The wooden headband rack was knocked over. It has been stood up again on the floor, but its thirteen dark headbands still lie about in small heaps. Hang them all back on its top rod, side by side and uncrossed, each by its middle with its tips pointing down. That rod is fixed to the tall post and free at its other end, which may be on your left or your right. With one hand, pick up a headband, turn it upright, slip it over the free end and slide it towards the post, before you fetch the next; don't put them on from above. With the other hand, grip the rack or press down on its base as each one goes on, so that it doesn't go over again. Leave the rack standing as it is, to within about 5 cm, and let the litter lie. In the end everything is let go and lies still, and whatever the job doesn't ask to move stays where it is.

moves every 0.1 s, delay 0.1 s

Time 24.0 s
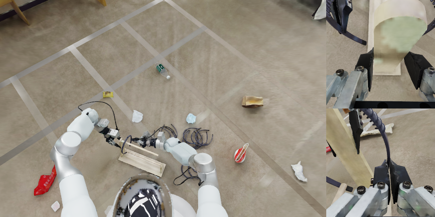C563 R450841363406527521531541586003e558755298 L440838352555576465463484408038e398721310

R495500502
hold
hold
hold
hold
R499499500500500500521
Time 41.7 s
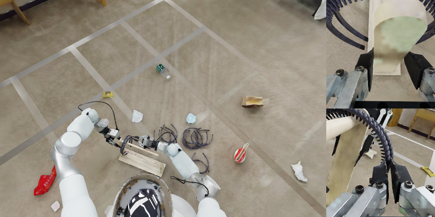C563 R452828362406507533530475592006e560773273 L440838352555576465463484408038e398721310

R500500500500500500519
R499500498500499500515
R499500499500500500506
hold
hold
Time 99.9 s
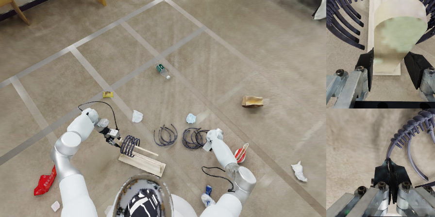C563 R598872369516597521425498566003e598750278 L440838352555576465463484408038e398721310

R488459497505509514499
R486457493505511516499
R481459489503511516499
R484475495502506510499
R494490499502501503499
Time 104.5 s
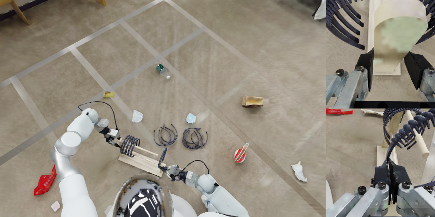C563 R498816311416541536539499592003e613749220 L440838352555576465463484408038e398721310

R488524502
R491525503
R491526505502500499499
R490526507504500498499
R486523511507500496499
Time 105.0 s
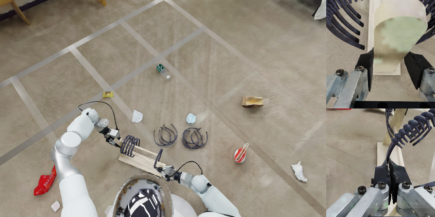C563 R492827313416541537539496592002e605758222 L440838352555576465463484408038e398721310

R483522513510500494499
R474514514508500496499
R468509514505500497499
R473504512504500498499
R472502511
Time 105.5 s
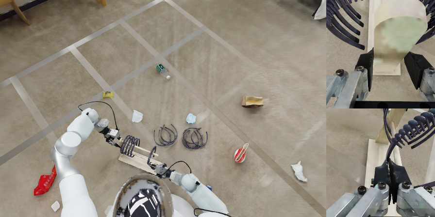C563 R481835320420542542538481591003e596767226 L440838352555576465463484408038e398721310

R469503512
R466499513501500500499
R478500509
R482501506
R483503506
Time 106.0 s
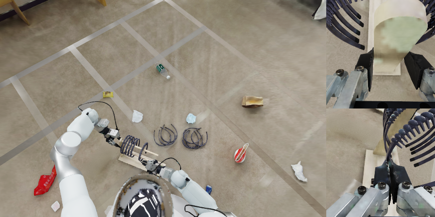C563 R468836325420542543538479590003e586773231 L440838352555576465463484408038e398721310

R482500506
R486501505
R489502504e488506502
R490501503
R492501503
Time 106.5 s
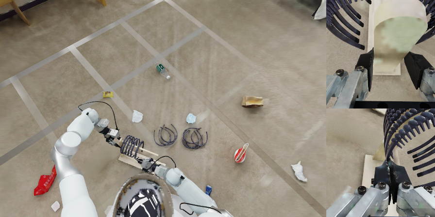C563 R461836328420542543538479590003e581776233 L440838352555576465463484408038e398721310

R493502503
R493501503
R492501502
R494501501
R497501501
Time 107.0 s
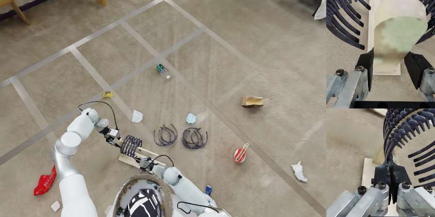C563 R458836329420542543538479590003e578777235 L440838352555576465463484408038e398721310

R499500501
hold
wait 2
R499500500500499500522
R499500500500499500522
R500500500500500500517
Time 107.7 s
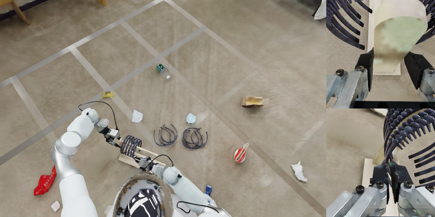C563 R458836329420543543537479590011e578777235 L440838352555576465463484408038e398721310

R500501499500500500507
hold
hold
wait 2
R509498494500500499500
R518494489501499498500
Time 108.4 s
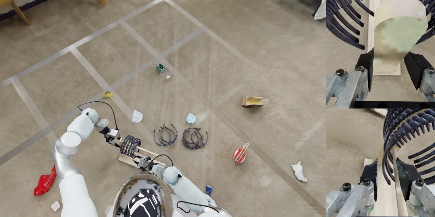C563 R458836329420543543537479590023e579777235 L440838352555576465463484408038e398721310

R527492485504497493500
R530490484506495489500
R519490488505496493500
R520490489505496492500
R528492488505495489500
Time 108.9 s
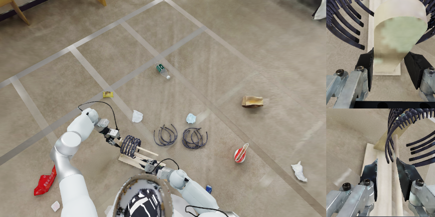C563 R470834322424550542529468590023e590771231 L440838352555576465463484408038e398721310

R526492491505495491500
R526492494505494490500
R531494493505493488500
R524493498505494491500
R524494501505494491500
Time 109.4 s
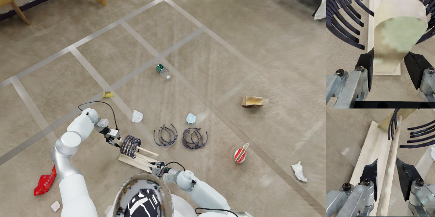C563 R485832318431561539512457589023e602762232 L440838352555576465463484408038e398721310

R530495503505492488500
R524496505504494491500
R522496508504494491500
R528499509505491488500
R522498510504494491500
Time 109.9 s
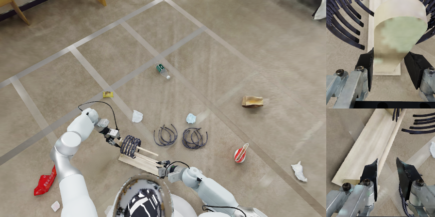C563 R498831319439571535493451587023e610755236 L440838352555576465463484408038e398721310

R521499512503494491500
R526501514503491489500
R523499516504493491500
R522503517503494491500e502496510
R524505518502491489500e500497514
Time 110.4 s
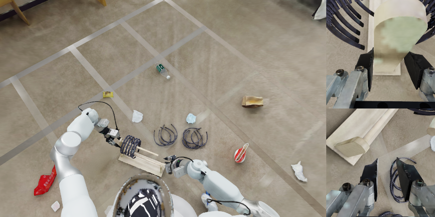C563 R510832325448579532473449582023e614750243 L440838352555576465463484408038e398721310

R522503521503494491500
R521503522503493492500
R524506521502491490500
R524504524502493491500
R521505524501493492500
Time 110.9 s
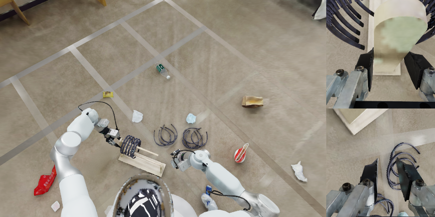C563 R522834334458586528453453574023e614748250 L440838352555576465463484408038e398721310

R522507525501491491500
R522506527502492491500
R522506527501493491500
R522508527500492491500
R523507528501492491500
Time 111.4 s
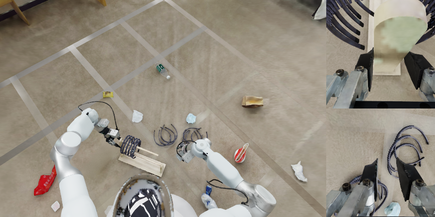C563 R533837345467592523435461565023e611748260 L440838352555576465463484408038e398721310

R524508528500492491500
R523508529500491491500
R523508530500491492500
R523509529499492492500
R525510529499492491500
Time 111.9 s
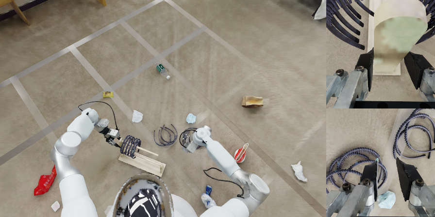C563 R544841359478596518419472552023e606747272 L440838352555576465463484408038e398721310

R523509528499492491500
R522509527499491492500
R520509524499492493500
R518508520499494494500
R514506516499495495500e491486522
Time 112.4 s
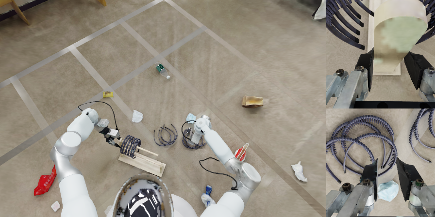C563 R555846371489599513409485538023e599745284 L440838352555576465463484408038e398721310

R511506512498495495500e492484521
R511506509498495495500
R507506508499496496500
R506505506499497497500
R504504506499497498500e495487513
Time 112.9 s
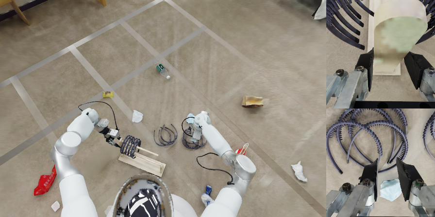C563 R560849376496599510405493530023e595741292 L440838352555576465463484408038e398721310

R505504506500497498500e496484514
R508503506500497496500
R506503505499498497500
R501501503
R501499502e500494504
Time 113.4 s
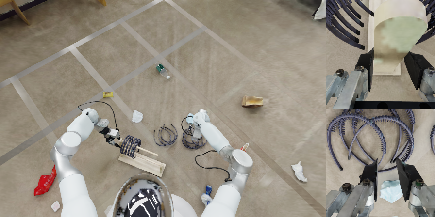C563 R561851378499600508403496526023e592737296 L440838352555576465463484408038e398721310

Re501494503
R502499502
R502499501
hold
hold
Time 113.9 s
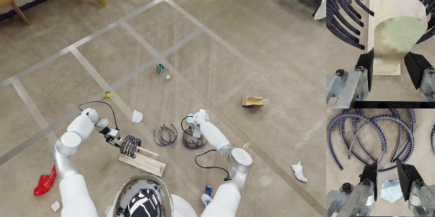C563 R562851378499600508403497525023e592736298 L440838352555576465463484408038e398721310

hold
hold
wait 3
R501513504
R502526508
R503532504
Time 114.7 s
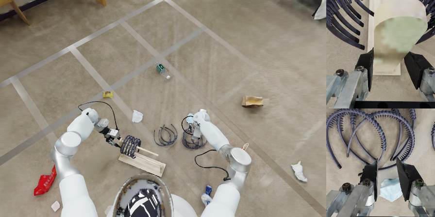C563 R562853380498600509403496525023e590737298 L440838352555576465463484408038e398721310

R504528501
R504523501e483501509
R503513500e490495508
R505509501
R503510502
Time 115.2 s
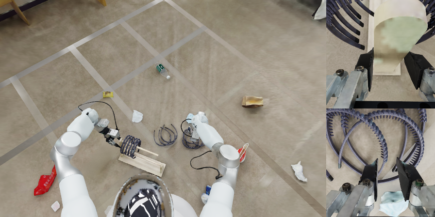C563 R562864381498600508403496526023e580739302 L440838352555576465463484408038e398721310

R501511501
R501510500
R502509500
R501509499e492499504
R501509499e492498504
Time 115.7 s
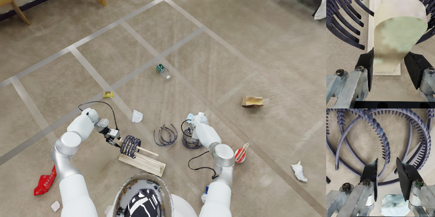C563 R562869382498600509404496526023e576741304 L440838352555576465463484408038e398721310

R503507501
R502503501
hold
hold
hold
